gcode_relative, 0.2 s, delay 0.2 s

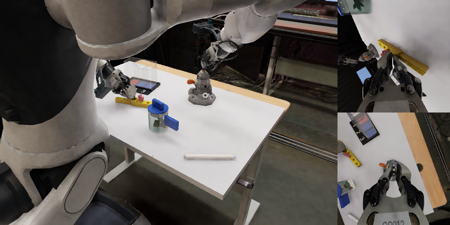R 545 -90 134, 23 64 -73, 93 -36 -2, 9. L 340 87 33, 26 -68 -68, -24 64 -73, 0. Camera -253 -539 490, 67 52 -53, 61 -79 0

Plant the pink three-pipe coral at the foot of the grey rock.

T1 G91 G1 X-1.5 Y-2.4 Z9.3 A-0.1 B0.1 C0.1 S22.0
